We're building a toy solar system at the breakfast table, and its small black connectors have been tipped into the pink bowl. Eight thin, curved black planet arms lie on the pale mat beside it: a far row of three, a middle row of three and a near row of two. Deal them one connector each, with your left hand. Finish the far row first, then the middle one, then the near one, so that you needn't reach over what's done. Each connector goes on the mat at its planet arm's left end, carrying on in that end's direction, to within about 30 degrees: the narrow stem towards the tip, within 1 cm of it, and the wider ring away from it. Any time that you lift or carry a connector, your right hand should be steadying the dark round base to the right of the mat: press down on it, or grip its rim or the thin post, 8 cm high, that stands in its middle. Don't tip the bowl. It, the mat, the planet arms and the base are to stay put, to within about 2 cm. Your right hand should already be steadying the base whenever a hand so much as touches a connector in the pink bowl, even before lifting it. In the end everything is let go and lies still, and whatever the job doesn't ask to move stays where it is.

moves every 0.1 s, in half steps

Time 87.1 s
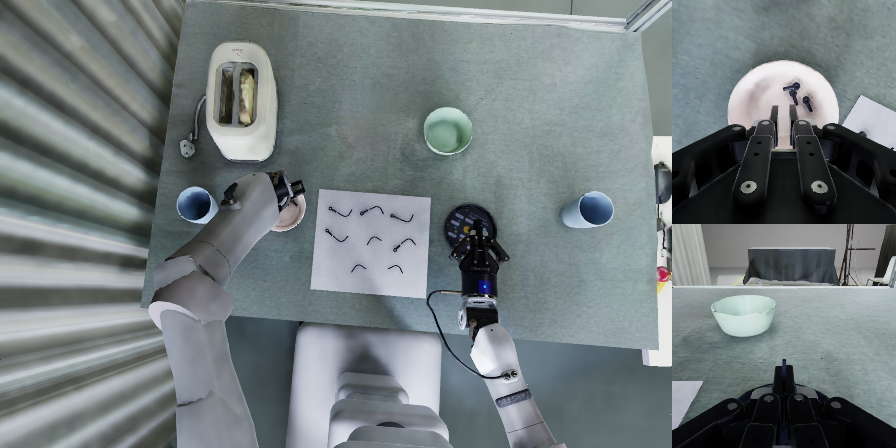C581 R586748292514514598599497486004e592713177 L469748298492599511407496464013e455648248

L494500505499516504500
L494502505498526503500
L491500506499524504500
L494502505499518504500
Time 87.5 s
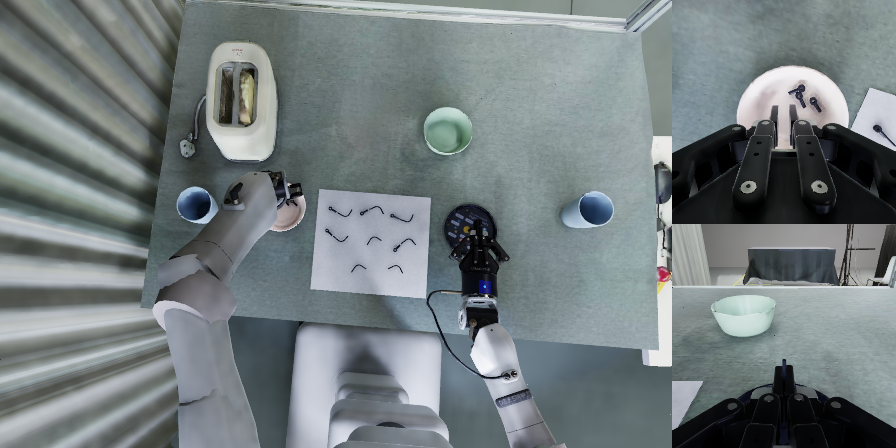C581 R586748292514514598599497486004e592713177 L467749298490599511402493479013e456648248

L498506503499518502500
L498508503499514502500
L497504500497554508500
L500502500495596511500
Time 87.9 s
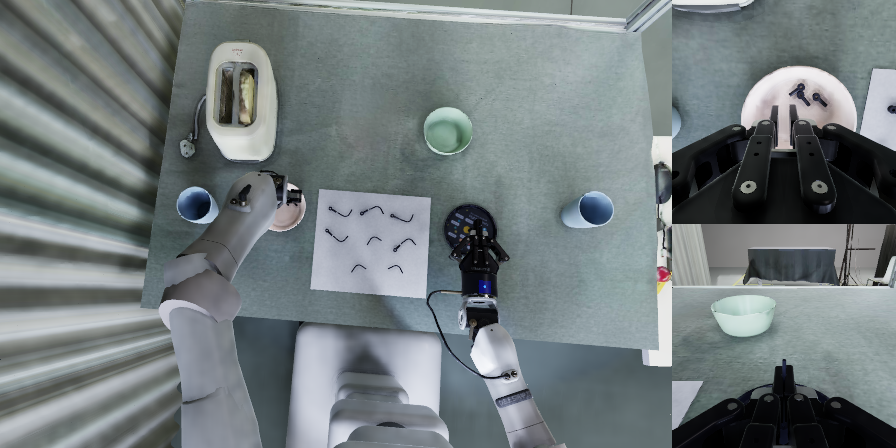C581 R586748292514514598599497486004e592713177 L466750298491599512401489512013e457649248

L500498500493608513500e497496500
L499496502495608511500e497498500
L500500500493604510500
L497498500495606514500
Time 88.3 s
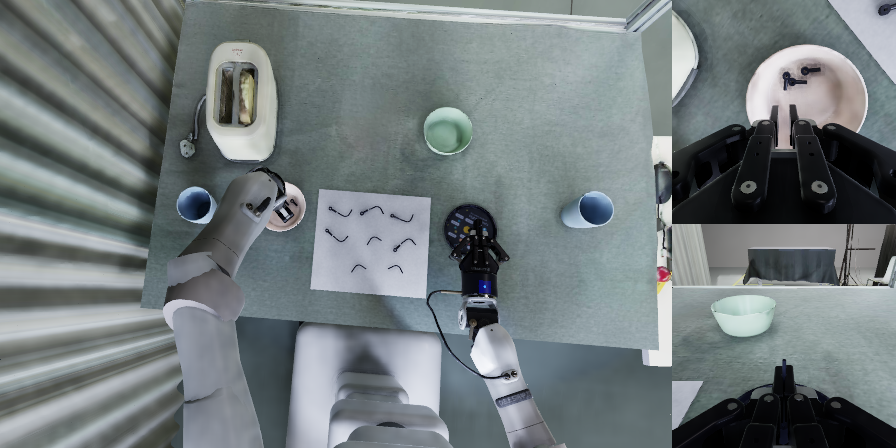C581 R586748292514514598599497486004e592713177 L463750299493599515444484581013e458648249

L503496502498560506500
L500496503499512502500e494502498
L502498504e491504499
hold
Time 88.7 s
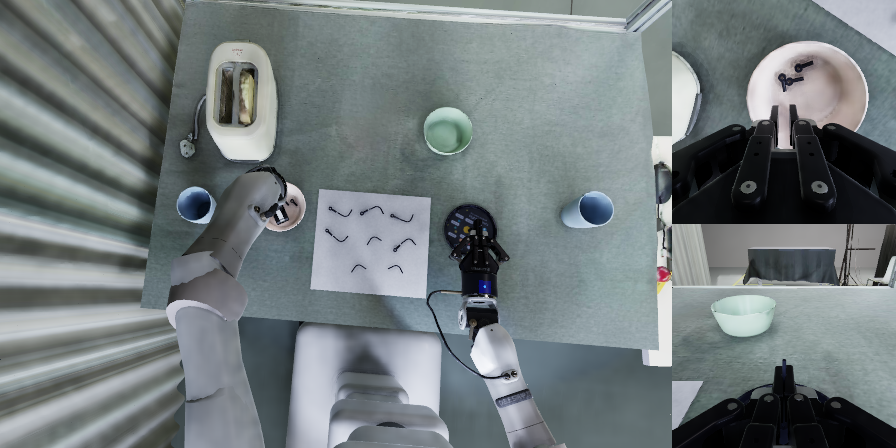C581 R586748292514514598599497486004e592713177 L462749300493599515458483589013e459648249

hold
hold
hold
hold
L499522502
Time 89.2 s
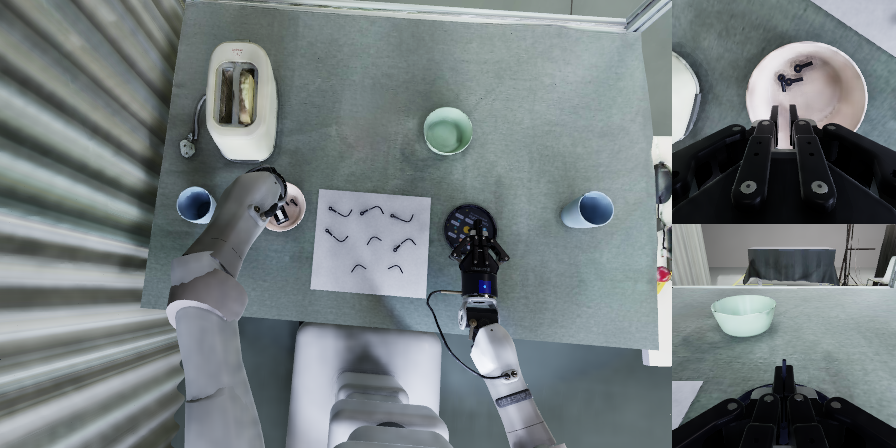C581 R586748292514514598599497486004e592713177 L462750300493599515457483589013e459649249

L498540503
L501536498
L501530498
L500528503
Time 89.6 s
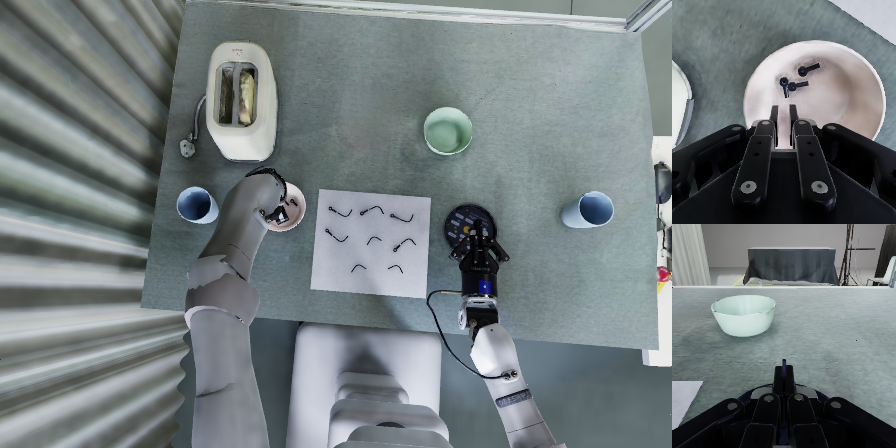C581 R586748292514514598599497486004e592713177 L462756301493599515457483589013e462657248

L501528498
L503522500
L503518500
L503516500
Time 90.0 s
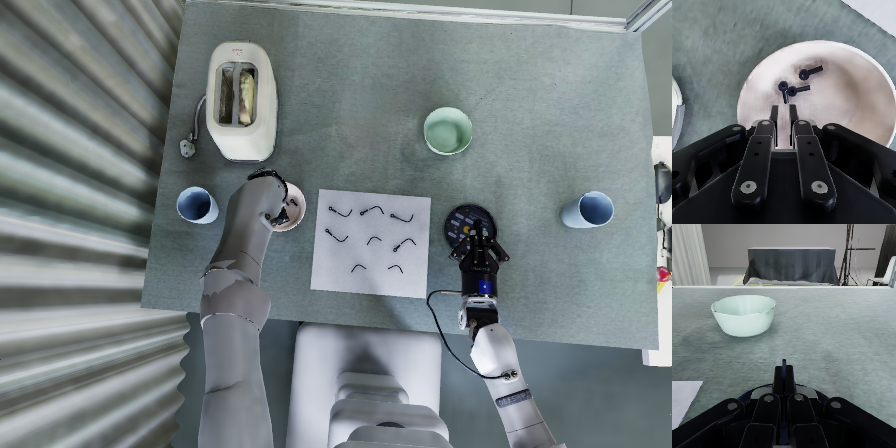C581 R586748292514514598599497486004e592713177 L461760301493599515458483589013e465664246

L501512498
L503512500e502516494
L503508500
L502508497e498502499
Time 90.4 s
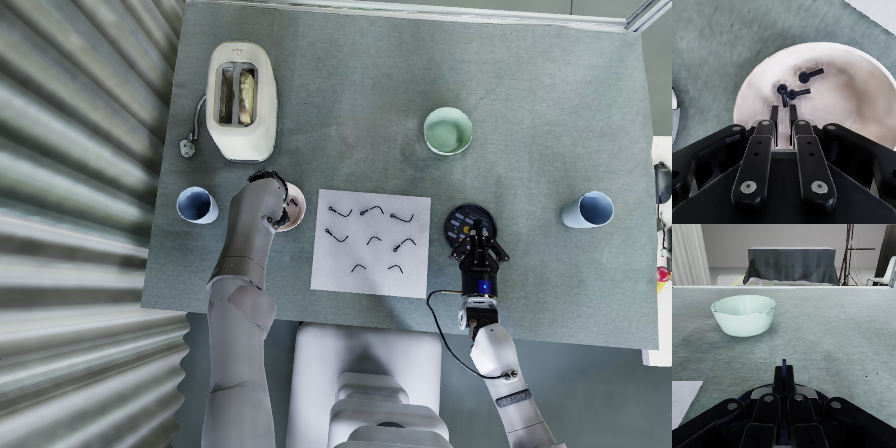C581 R586748292514514598599497486004e592713177 L462761301493599515457483589013e466667245

L506504499
L510502500e503500500
L507502500501500498495e499496502
L503500500501498498495
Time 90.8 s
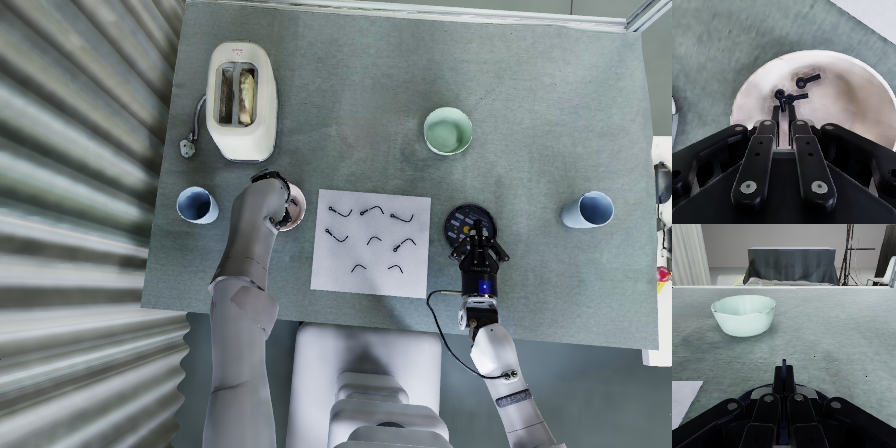C581 R586748292514514598599497486004e592713177 L463762301494599516457483589008e467668244

L500500500500500500495
L500500500500500500495
hold
hold
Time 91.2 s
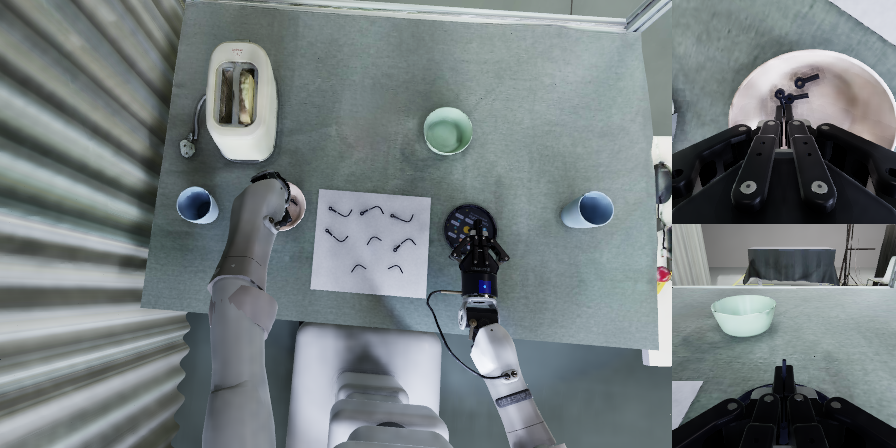C581 R586748292514514598599497486004e592713177 L463762301494599515457483589005e466667245

hold
L500500500500500500508
hold
hold
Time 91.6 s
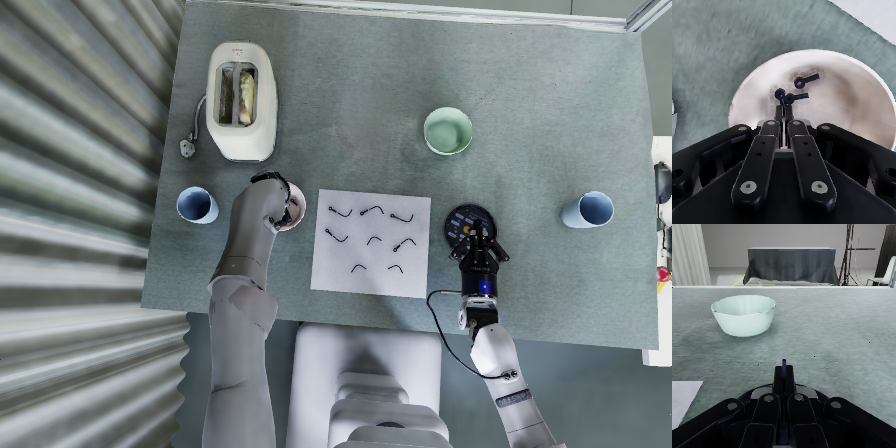C581 R586748292514514598599497486004e592713177 L463762301494599515457483589005e466667245

hold
L500490500
L501482498
L498460499
L500444497
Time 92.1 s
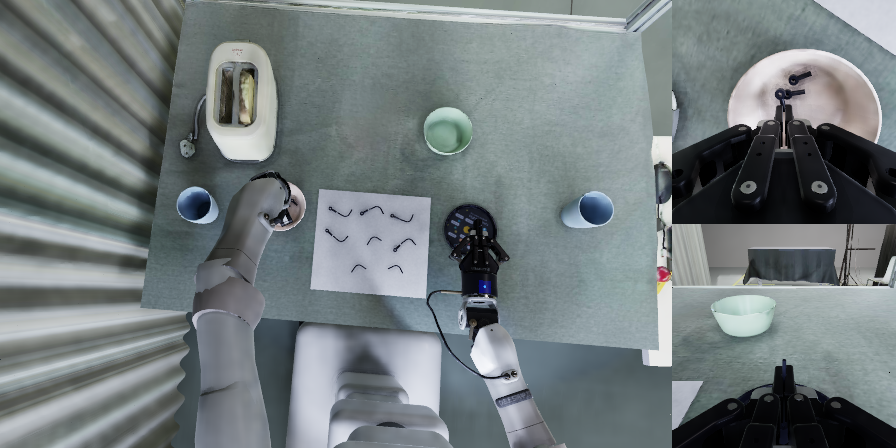C581 R586748292514514598599497486004e592713177 L464757300494599515457484589005e463659247

L504442501500516503500
L510450500500532503500
L522464494500538503500
L527470490500538503500
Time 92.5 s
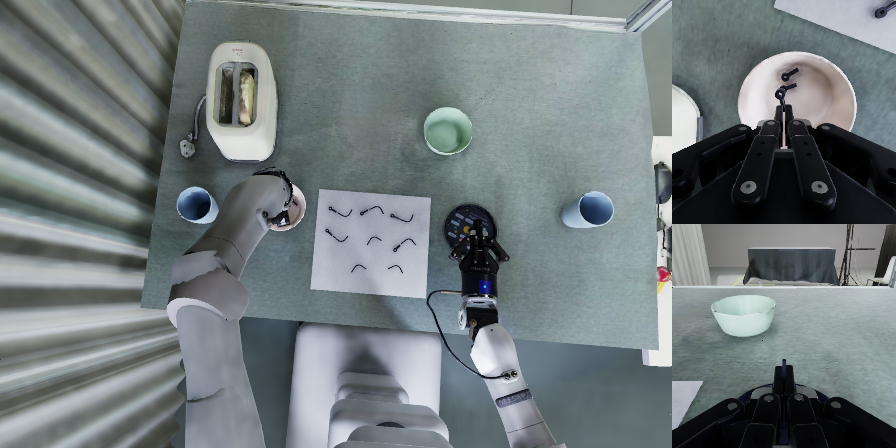C581 R586748292514514598599497486004e592713177 L466749299496599516478483596005e460647249

L533478484500538503500
L536482484500538503500
L539486484500538503500
L540488485500536503500
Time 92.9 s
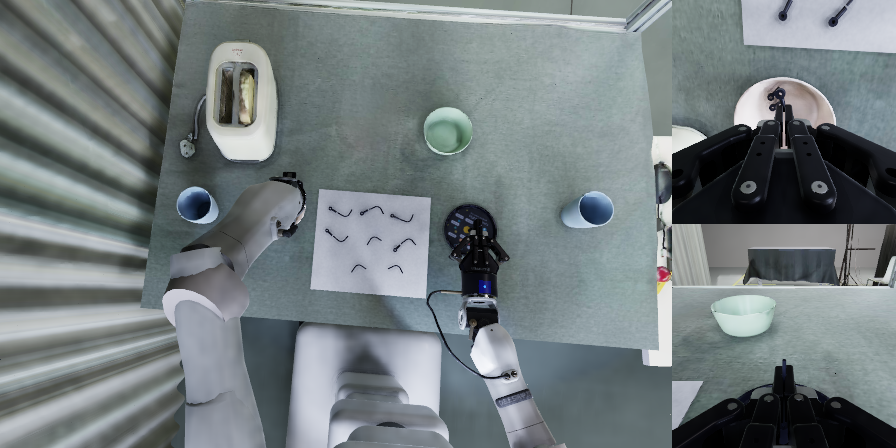C581 R586748292514514598599497486004e592713177 L473746296498599517506483598005e462641250

L539492484500538503500e508484503
L539494484500538503500e509488501
L541496480502536501500
L543496481500538503500
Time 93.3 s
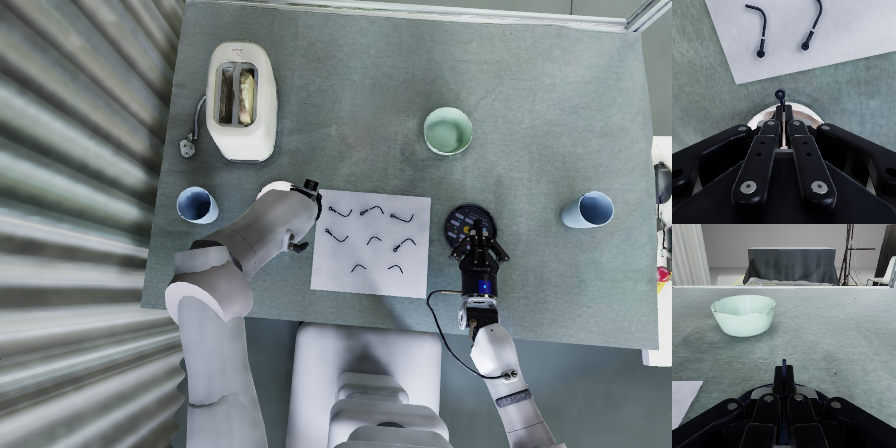C581 R586748292514514598599497486004e592713177 L481745293501598518534483593005e464638251

L540498482500538503500
L540500482502538504500
L538502481502538504500
L540502482500538503500
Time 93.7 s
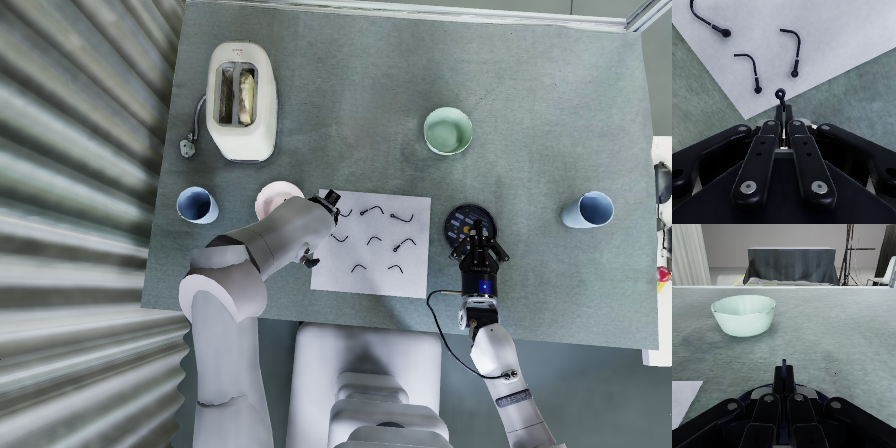C581 R586748292514514598599497486004e592713177 L489745291504598518559483579005e469636251

L540504482502538504500
L540504482502538504500
L540506479502538504500
L539506484502538504500
